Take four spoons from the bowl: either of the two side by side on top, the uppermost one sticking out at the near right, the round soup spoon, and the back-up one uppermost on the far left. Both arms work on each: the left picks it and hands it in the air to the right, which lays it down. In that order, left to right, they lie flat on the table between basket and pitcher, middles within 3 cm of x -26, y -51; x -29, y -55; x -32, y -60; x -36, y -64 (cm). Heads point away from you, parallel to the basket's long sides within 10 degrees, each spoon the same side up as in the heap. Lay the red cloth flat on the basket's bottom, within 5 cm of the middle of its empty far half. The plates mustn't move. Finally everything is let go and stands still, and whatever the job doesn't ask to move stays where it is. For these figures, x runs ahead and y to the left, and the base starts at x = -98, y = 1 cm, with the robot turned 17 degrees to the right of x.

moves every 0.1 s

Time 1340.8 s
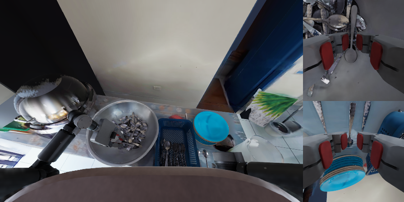C551 R605702272482588544402479503033e566613245 L442710313536593499481506402025e393621256 E500550

R500501500500500500507 L499502501498501499500
L499502501497500499500
L499502501498500498500
R500500500500500500505 L498502502498501498500
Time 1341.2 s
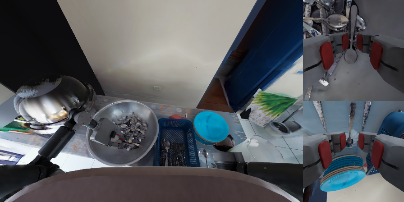C551 R605702272482588544402479503037e566613245 L441711313538592496480503402024e392619259 E500550

L498503502498501498500
L499502502498500498500
L499502501497500499505
L499502502498501499500
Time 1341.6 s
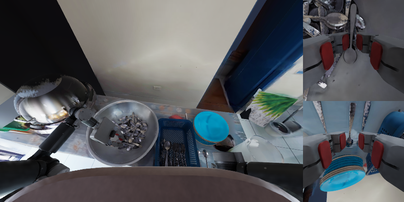C551 R605702272482588544402479503035e566613245 L441712313540591492479500402022e392617262 E500550

L499501502499501499500
hold
R500501500500500500506
hold
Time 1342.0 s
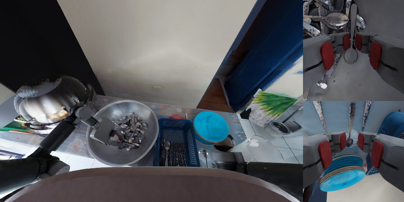C551 R605702272482588544402479503032e566613245 L441712314541591491479500402021e391616264 E500550

hold
R500500500500500500506
hold
hold
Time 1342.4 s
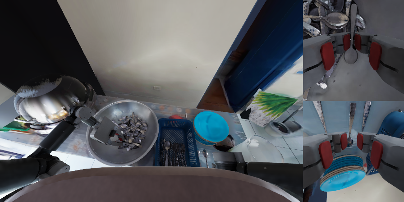C551 R605702272482588544402479503033e566613245 L441712314541591491479500402022e391616264 E500550

hold
hold
hold
hold
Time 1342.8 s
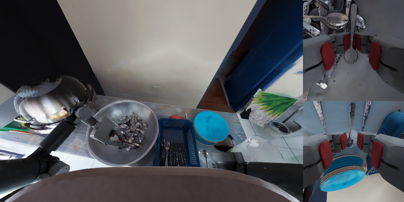C551 R605702272482588544402479503034e566613245 L441712314541591491479500402022e391616264 E500550

R500500500500500500506 L500501500500500499506
hold
hold
R500501500500500500505
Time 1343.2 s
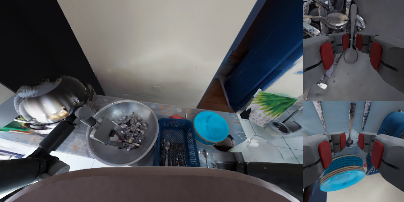C551 R605702272482588544402479503036e566613245 L441712314541591491479500402025e391616264 E500550

hold
hold
hold
hold
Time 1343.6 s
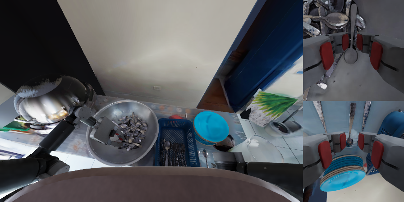C551 R605702272482588544402479503036e566613245 L441712314541591491479500402026e391616264 E500550

hold
hold
R500500500500500500505 L500500500500500500505
hold
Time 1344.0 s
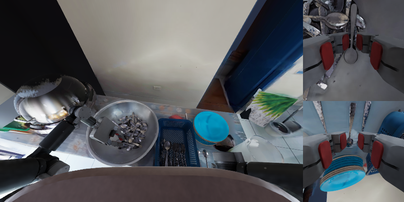C551 R605702272482588544402479503032e566613245 L441712314541591491479500402022e391616264 E500550

hold
R500500500500500500507
hold
hold
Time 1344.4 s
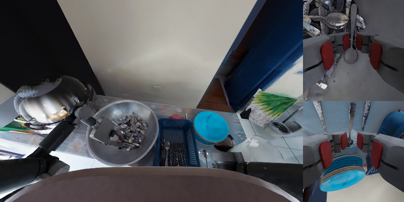C551 R605702272482588544402479503033e566613245 L441712314541591491479500402021e391616264 E500550

hold
L500501500500500500505
hold
hold
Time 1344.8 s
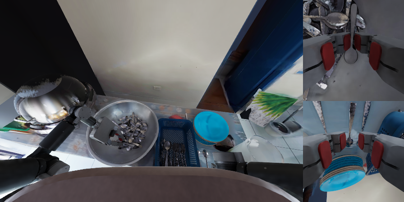C551 R605702272482588544402479503036e566613245 L441712314541591491479500402021e391616264 E500550

hold
hold
hold
hold
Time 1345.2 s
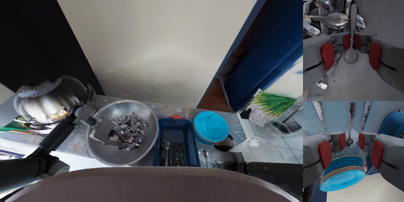C551 R605702272482588544402479503036e566613245 L441712314541591491479500402022e391616264 E500550

L500500500500500501506
hold
R500501500500500500506
hold
